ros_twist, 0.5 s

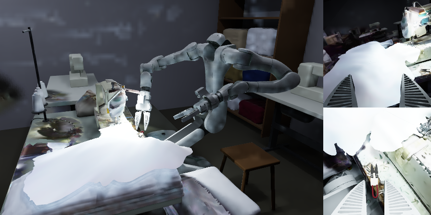R 499 -21 45, 24 40 -88, 86 -52 0, 44. L 362 266 202, 93 3 -36, -7 -96 -26, 119. Camera 858 1365 705, -32 -88 -34, -94 34 0

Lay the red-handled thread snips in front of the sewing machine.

right_twist: {linear: {x: 0.006, y: 0.014, z: -0.012}, angular: {x: 0.02, y: 0.00, z: 0.01}}
right_gripper: {position: 0.045}
left_twist: {linear: {x: 0.000, y: 0.000, z: 0.000}, angular: {x: 0.00, y: 0.00, z: 0.00}}
left_gripper: {position: 0.119}
